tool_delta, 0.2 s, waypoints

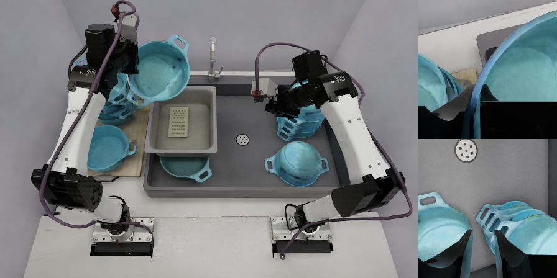R 229 682 494, -43 83 34, 14 -32 94, 22. L -219 590 619, 17 42 89, 97 8 -22, 8. Camera 975, 1 87 50, 100 -2 0

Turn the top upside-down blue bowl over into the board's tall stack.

R448517528503490530499 L470440497523491479492
